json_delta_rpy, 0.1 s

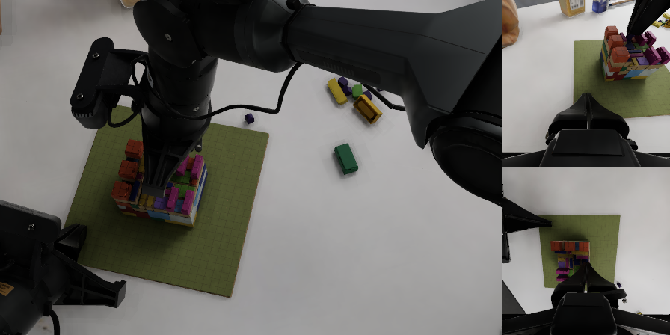R 317 12 65, 0 18 -98, 88 -46 -8, 0. L 271 132 13, 62 -40 -68, -54 -84 0, 0. Camera 8 -3 688, 39 -9 -92, -27 -96 -2

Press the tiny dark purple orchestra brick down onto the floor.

{"right": {"position": {"x": 0.5, "y": -0.3, "z": 4.0}}, "left": {"position": {"x": 0.0, "y": 0.0, "z": 0.6}}}
